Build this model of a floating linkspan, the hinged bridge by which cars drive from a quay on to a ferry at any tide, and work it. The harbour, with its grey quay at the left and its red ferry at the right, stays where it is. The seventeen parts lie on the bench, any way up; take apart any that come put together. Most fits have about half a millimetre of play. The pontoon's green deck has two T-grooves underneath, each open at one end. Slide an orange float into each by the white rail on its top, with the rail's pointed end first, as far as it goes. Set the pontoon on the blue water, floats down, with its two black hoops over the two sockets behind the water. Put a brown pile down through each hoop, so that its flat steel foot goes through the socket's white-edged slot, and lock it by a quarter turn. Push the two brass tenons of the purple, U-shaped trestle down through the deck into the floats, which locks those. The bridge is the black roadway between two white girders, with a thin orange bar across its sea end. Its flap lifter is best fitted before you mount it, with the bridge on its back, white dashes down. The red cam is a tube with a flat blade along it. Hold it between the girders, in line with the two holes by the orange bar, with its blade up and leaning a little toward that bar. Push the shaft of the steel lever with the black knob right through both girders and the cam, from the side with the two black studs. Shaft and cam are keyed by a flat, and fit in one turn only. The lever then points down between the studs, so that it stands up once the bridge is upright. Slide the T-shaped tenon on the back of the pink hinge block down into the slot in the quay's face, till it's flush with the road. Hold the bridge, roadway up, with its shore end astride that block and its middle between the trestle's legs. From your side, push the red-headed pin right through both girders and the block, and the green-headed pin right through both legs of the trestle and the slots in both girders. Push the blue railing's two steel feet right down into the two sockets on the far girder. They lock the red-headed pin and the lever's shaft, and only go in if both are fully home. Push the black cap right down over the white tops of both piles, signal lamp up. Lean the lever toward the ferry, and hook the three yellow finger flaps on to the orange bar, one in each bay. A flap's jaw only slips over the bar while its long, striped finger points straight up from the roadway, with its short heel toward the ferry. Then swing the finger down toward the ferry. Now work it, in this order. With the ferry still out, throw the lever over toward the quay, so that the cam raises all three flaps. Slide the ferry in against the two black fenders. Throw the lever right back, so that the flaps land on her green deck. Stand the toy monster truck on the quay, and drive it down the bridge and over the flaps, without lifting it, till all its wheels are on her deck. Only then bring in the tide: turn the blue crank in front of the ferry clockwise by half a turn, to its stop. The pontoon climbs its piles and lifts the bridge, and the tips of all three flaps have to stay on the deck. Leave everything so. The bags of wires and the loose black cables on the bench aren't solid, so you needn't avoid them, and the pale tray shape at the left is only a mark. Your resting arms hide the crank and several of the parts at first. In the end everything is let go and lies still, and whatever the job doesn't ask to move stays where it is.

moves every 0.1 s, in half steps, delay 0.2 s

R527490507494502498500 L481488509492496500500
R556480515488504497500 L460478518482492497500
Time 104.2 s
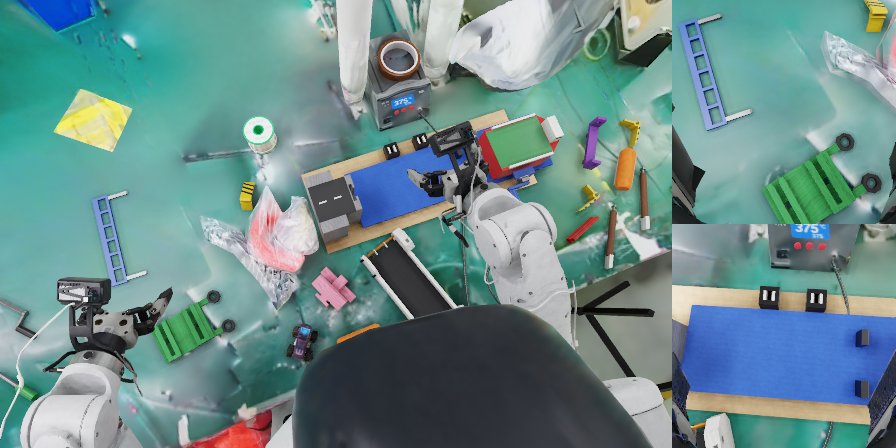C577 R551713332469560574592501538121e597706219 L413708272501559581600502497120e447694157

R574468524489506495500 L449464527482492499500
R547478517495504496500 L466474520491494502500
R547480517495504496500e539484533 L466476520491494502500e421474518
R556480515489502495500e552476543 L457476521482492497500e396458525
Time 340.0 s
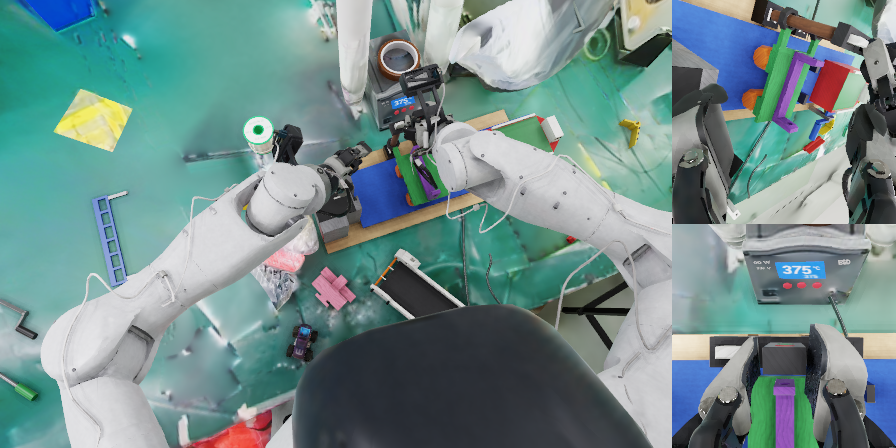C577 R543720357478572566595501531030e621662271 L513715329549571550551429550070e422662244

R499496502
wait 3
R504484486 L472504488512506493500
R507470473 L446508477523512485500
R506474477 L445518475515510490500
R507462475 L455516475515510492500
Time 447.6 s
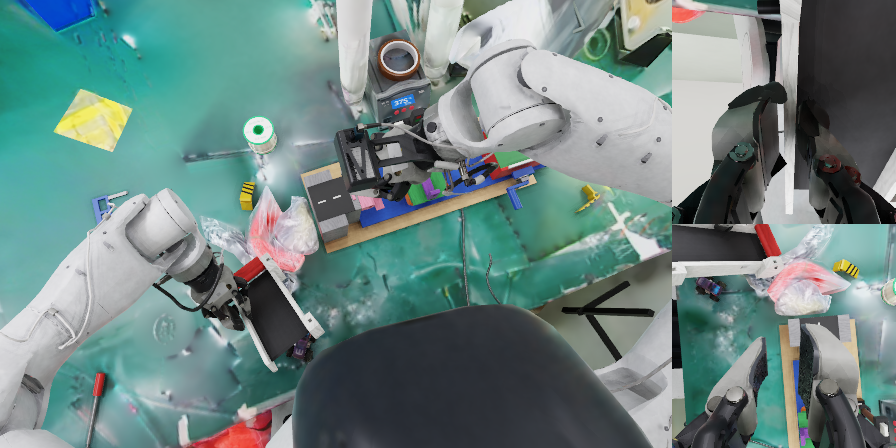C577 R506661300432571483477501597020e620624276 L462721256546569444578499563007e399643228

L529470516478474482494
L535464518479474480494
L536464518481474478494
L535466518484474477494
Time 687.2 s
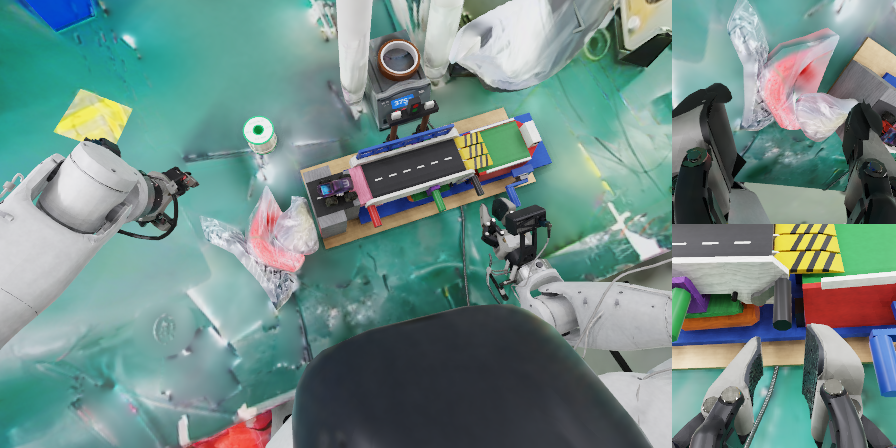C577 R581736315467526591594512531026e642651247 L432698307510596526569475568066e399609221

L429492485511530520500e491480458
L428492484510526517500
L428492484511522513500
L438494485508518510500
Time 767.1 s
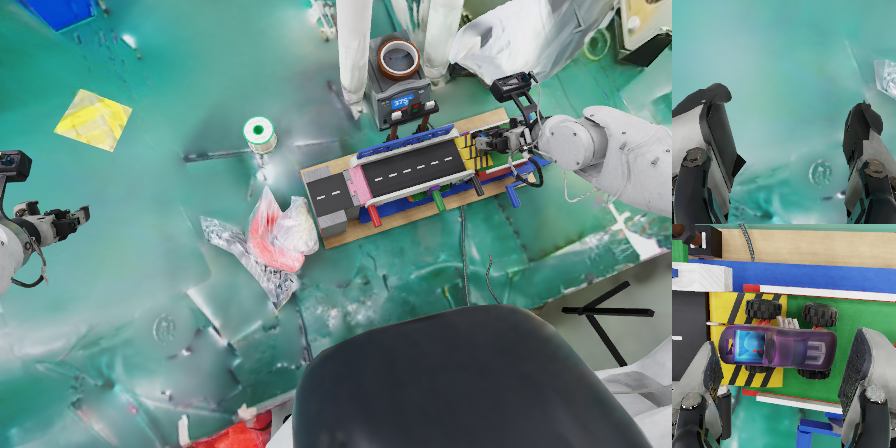C577 R585731349469586541592516536080e631628266 L388693300497587550600500506066e390614194

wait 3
R502500501501506498500
R506500502502510494500
R508500500503510488500
R510500503504506486500
R510500503504502486500
R514500504506500487500
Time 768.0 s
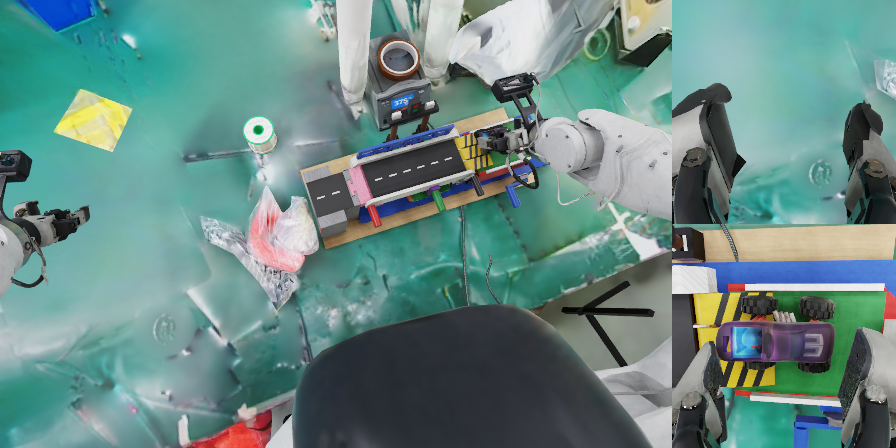C577 R588731349479587544595508530080e631627266 L388693300497587550600500506066e390614194

R514500504505500491500
R514500504502500492500
R512500503502500494500
R510500503
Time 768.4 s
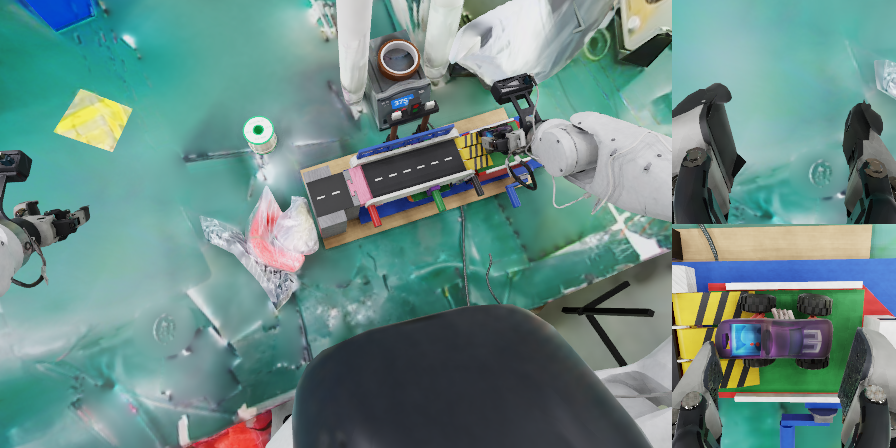C577 R591731350485587546596501529080e631627266 L388693300497587550600500506066e390614194

R514500504501500496500
R514500504
R510500503
R506500502
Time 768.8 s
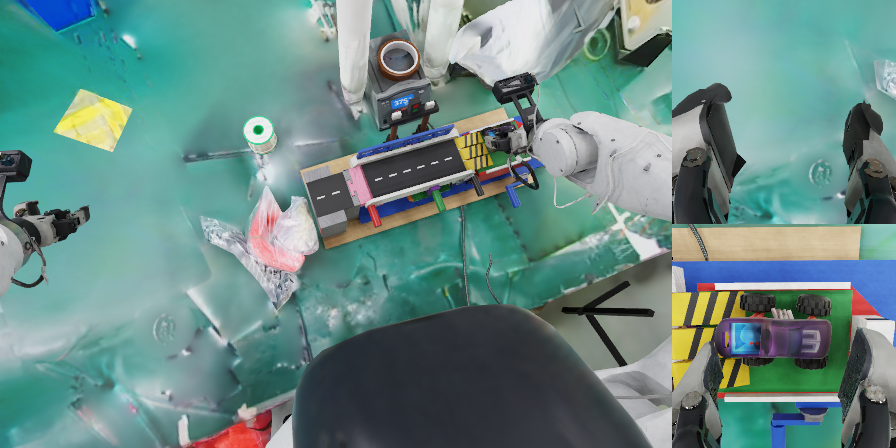C577 R592731351487587547595498530080e631626266 L388693300497587550600500506066e390614194

hold
hold
hold
hold
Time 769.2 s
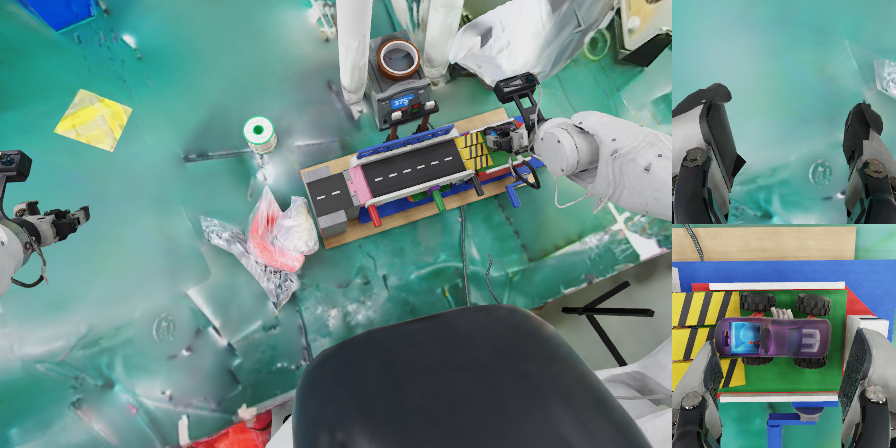C577 R593731351487587547596498530080e631626266 L388693300497587550600500506066e390614194

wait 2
R497500503
R494502509501502498500
R496502507
R498500506501502498500
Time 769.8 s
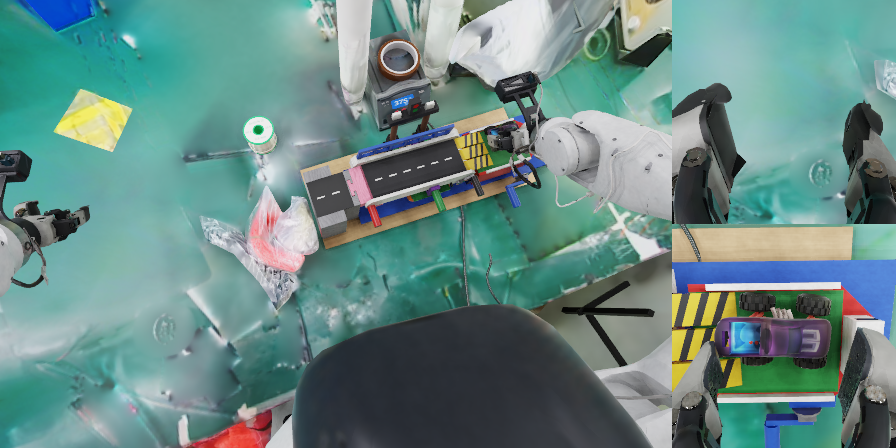C577 R593731351488588547596497529080e631626267 L388693300497587550600500506066e390614194

R507498506501502496500
R507498506
R503498503
hold
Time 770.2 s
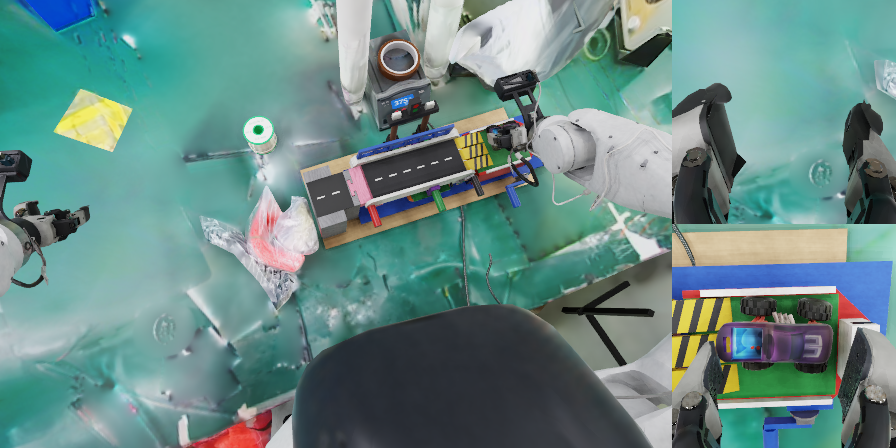C577 R594731352490587548596496528080e630626268 L388693300497587550600500506066e390614194

hold
hold
R498484491
R499468481
R502450463502500501500
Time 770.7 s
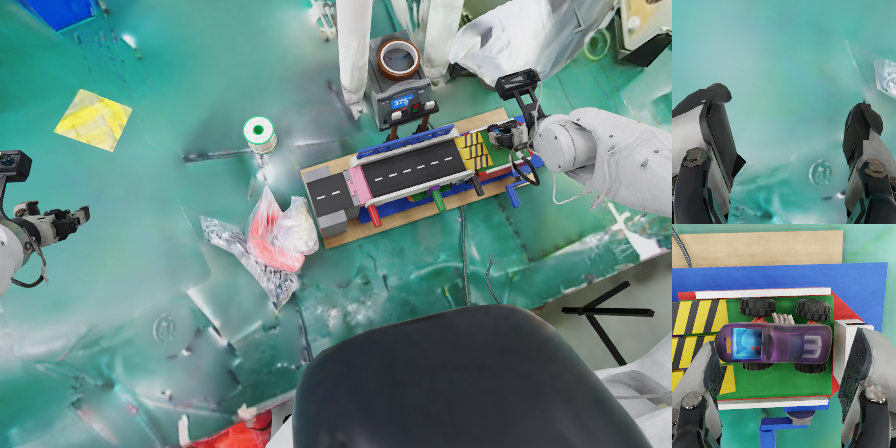C577 R594730352491588547596495528080e631625265 L388693300497587550600500506066e390614194

R505440450
R507464438503500503491
R507492436507498506491
R508510434505500505494e554592403
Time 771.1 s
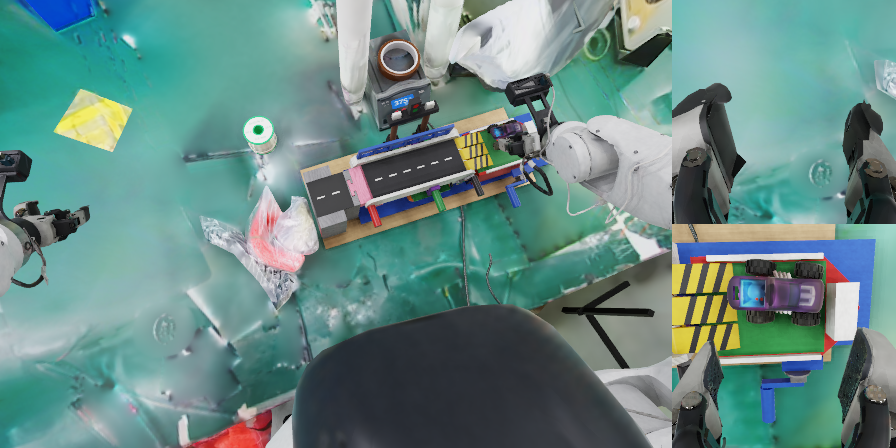C577 R597721343492587549596493528077e639629254 L388693300497587550600500506066e390614194

R505512435505502505490e542670370
R501510434506500508491
R498508439507502512494
R511510439508502508487
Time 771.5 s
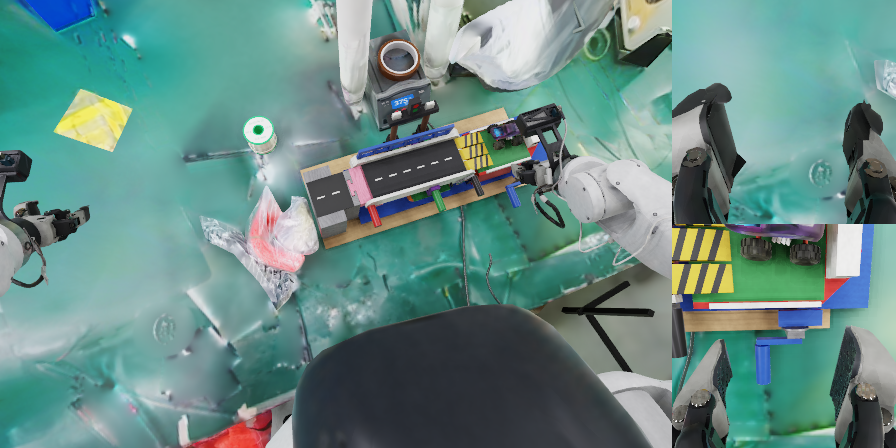C577 R599725329490585551595494529064e646648233 L388693300497587550600500506066e390614194

R515520431507500506488
R512524433505500505492
R513528437509500506479e485506411
R511530443511500507480e483498417
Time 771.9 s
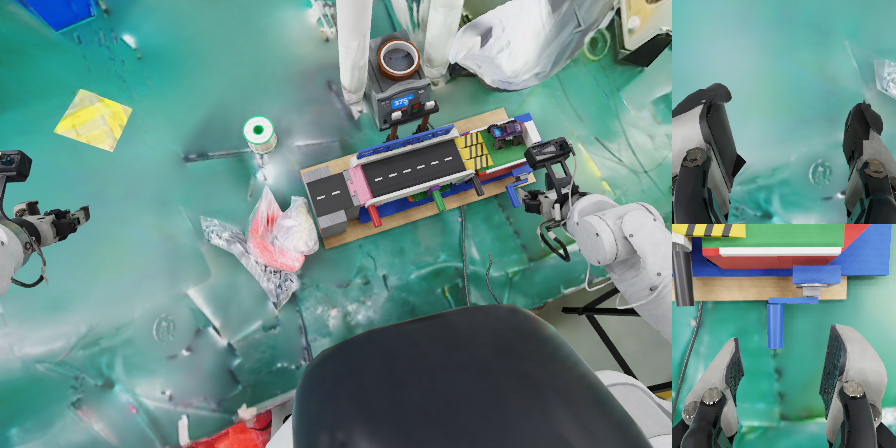C577 R601727318487582555596496529052e645662213 L388693300497587550600500506066e390614194

R513534444507500506488
R508522465505500505500
R502520494505502504500
R496520515507500504500
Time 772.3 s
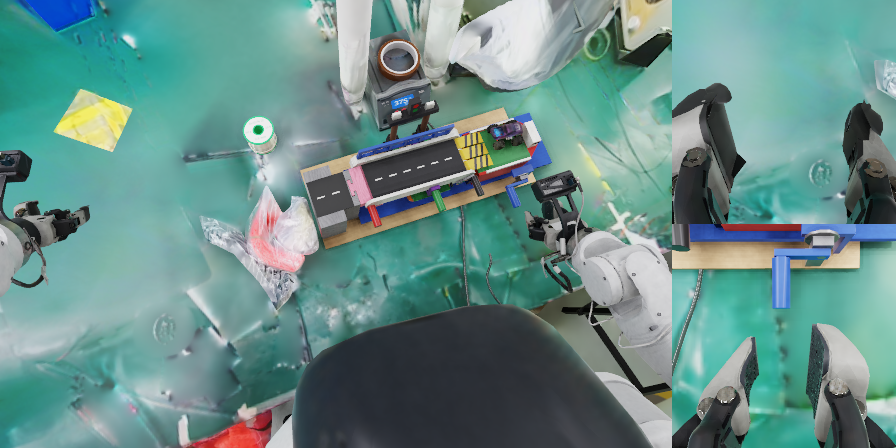C577 R603733308483578560595498530032e641664199 L388693300497587550600500506066e390614194

R495522517505500504500
R496516515505500504500
R496512514
R497512512504498501500
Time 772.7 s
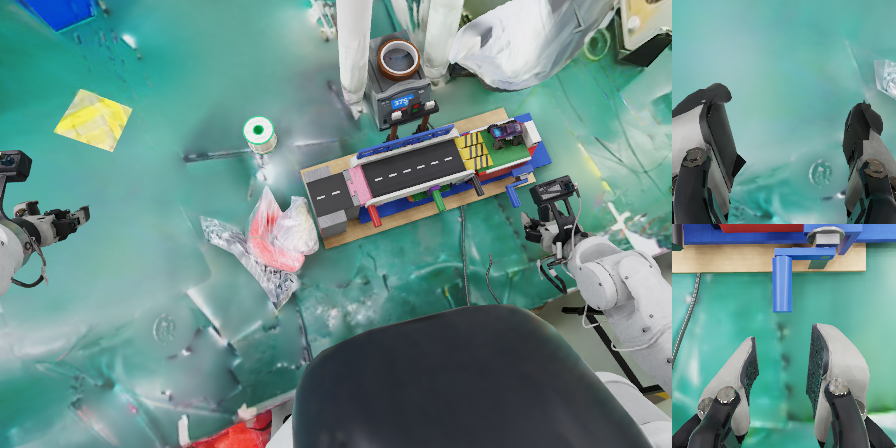C577 R603737310480574564596500529032e641665198 L388693300497587550600500506066e390614194

R497508512506498502500
R497510510
R497510510503500503500
R498506508
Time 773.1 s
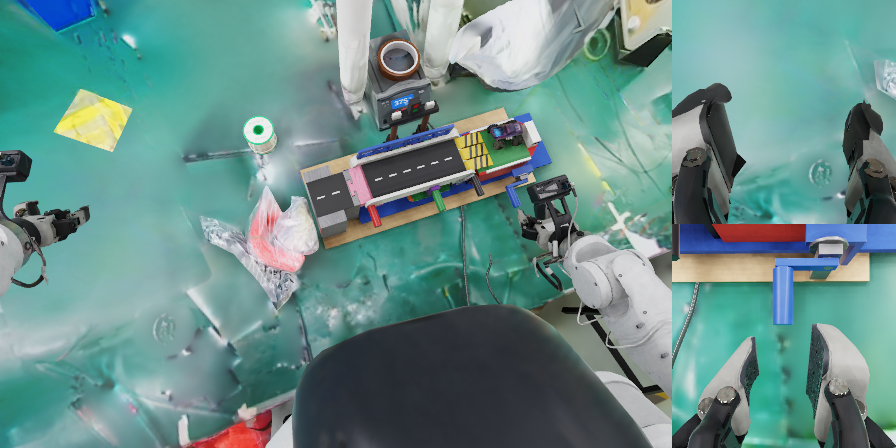C577 R602739312479573566595500530032e641666200 L388693300497587550600500506066e390614194

R501502504
hold
hold
hold
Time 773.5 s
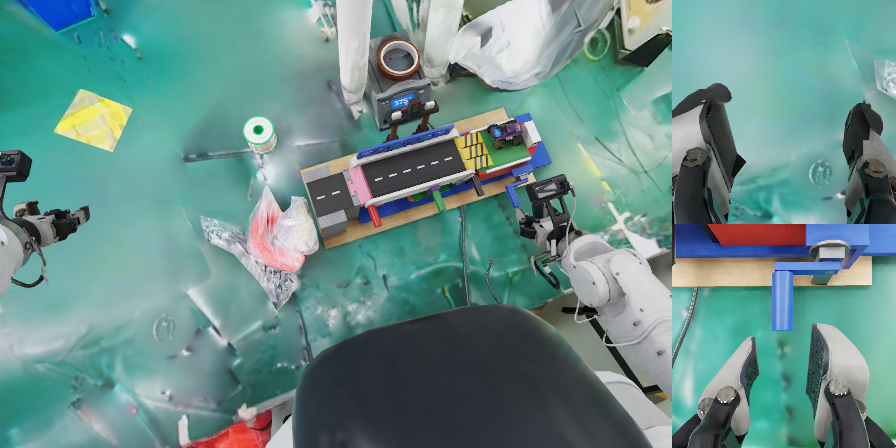C577 R602740313478572566595501530032e640668201 L388693300497587550600500506066e390614194

R496512514
R492522523
R491522525
R494512515
R497508512
R497512512
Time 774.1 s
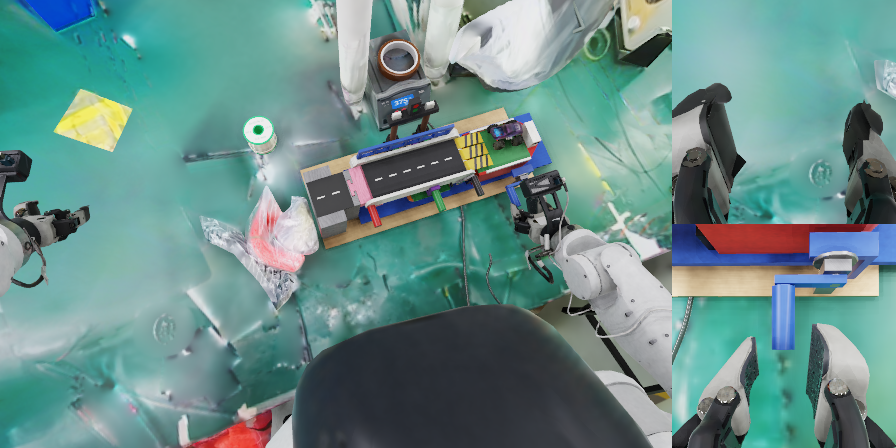C577 R600743317478572566595501531032e641669205 L388693300497587550600500506066e390614194

R496512514
R497510512
R500506508
R500508508
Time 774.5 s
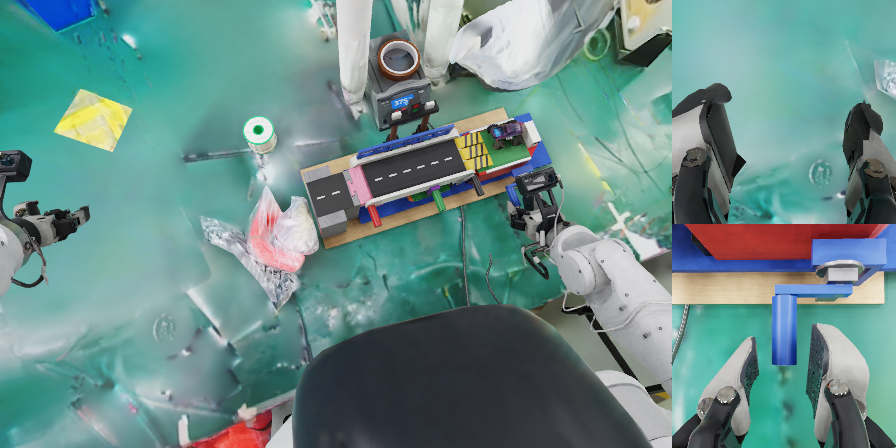C577 R599746319478572566595501530032e640671208 L388693300497587550600500506066e390614194

R499510510
R497508510
R498502506
hold
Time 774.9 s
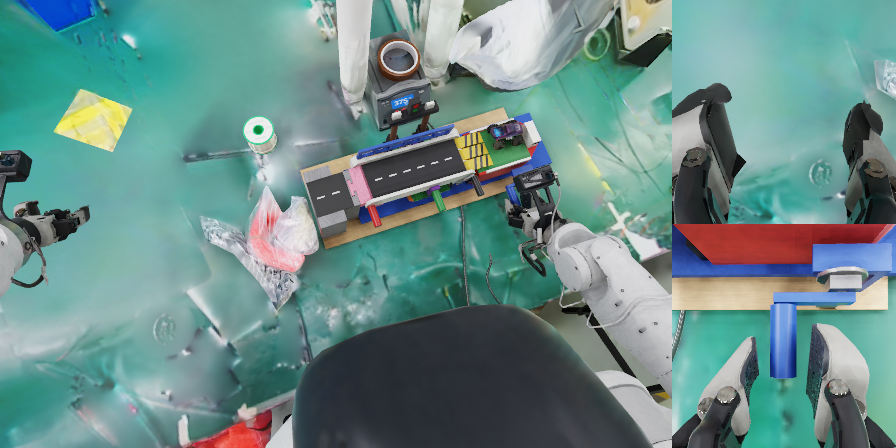C577 R599747320478572566595501530032e640672209 L388693300497587550600500506066e390614194

R502500501502502501495
R502500501502502501495
R502500501500500500490
R501500498500500500490
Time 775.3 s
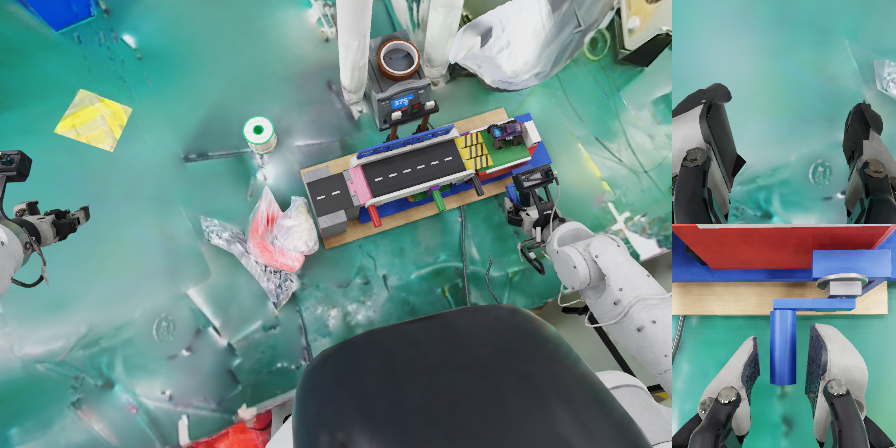C577 R599747321478571567595501530028e640672210 L388693300497587550600500506066e390614194

R500500500500500500490
R500500500500500500490
R499498502500500500492
R500500500500500500492
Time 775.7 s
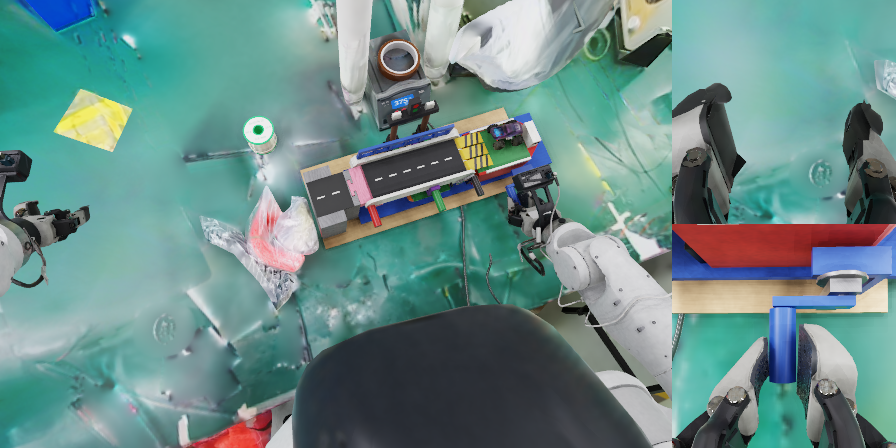C577 R599747320478571567595501530018e640672210 L388693300497587550600500506066e390614194

R500500500500500500495
R500500500500500500505
hold
hold
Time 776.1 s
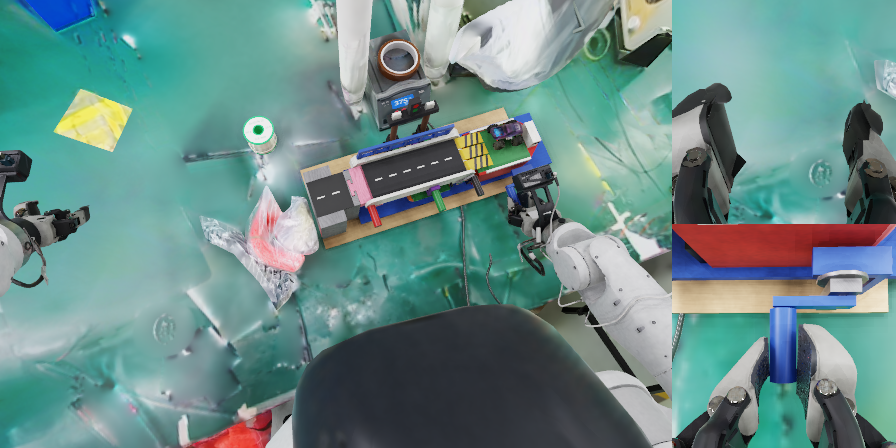C577 R599748320478571567595501530018e640672210 L388693300497587550600500506066e390614194

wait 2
R502490501
R504478501
R507474504
R511474505
R515476506
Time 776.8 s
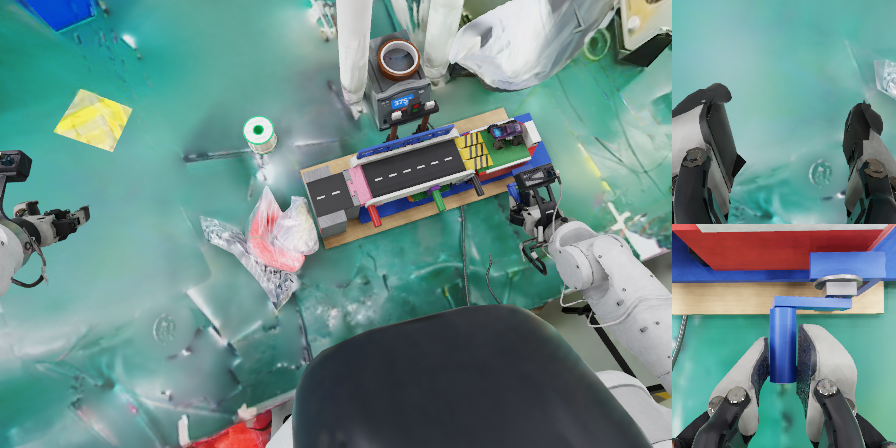C577 R599745321478571567595501530018e640671209 L388693300497587550600500506066e390614194

R519476507
R523480508
R525482509
R528486510
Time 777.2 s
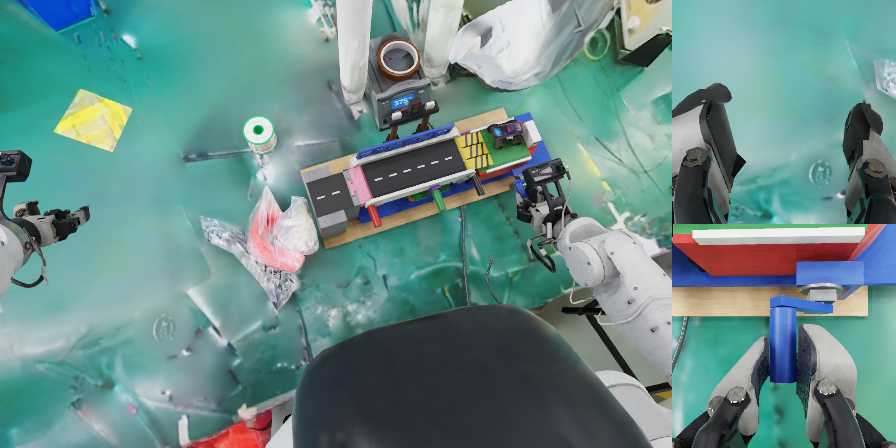C577 R602741321478571566595502530018e641669208 L388693300497587550600500506066e390614194

R530490510
R532494511
R536498512
R538504512
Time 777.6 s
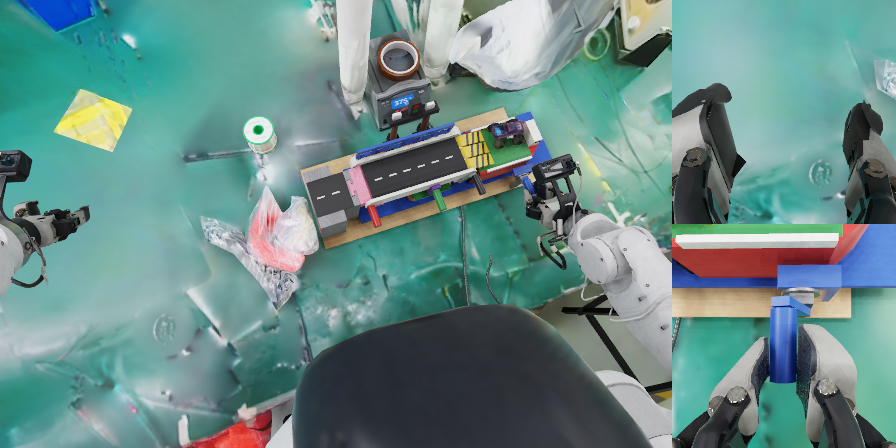C577 R606739322476571566595502531018e642668208 L388693300497587550600500506066e390614194

R538508512
R537514510
R535520508
R528524504
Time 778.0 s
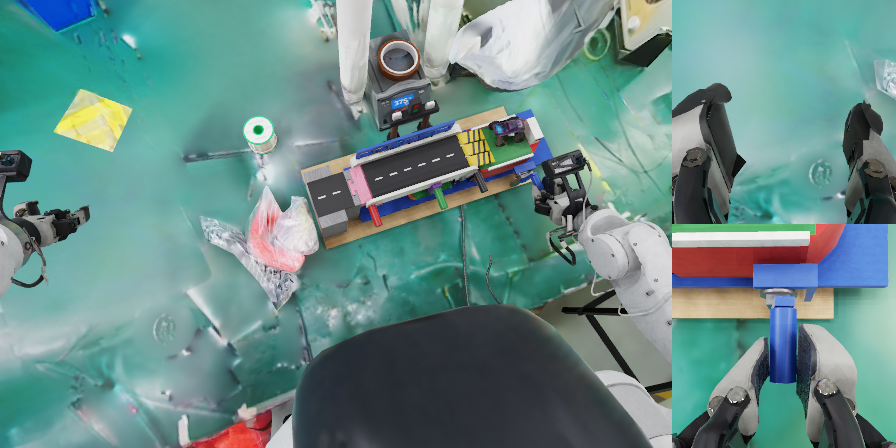C577 R611739325477571567595501531018e642668209 L388693300497587550600500506066e390614194

R522526502
R516528500
R511528499
R507524498
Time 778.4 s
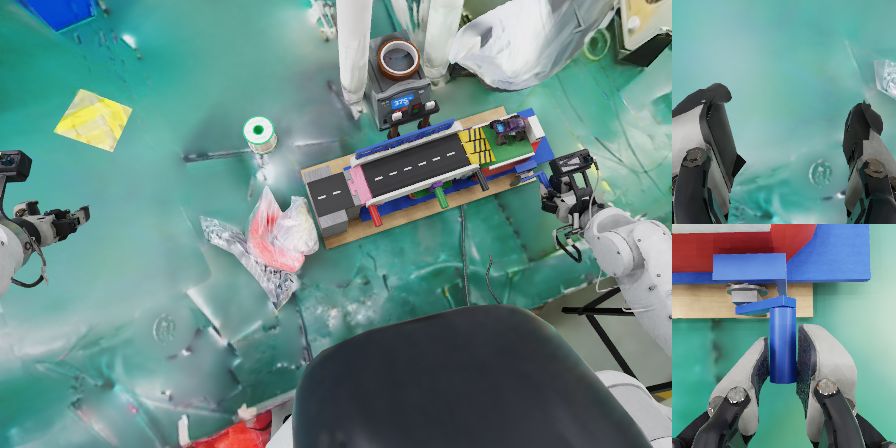C577 R615743326478570567595501530018e642668211 L388693300497587550600500506066e390614194

R503520497e504496509
R501520496e504496507
R502518494
R500514494
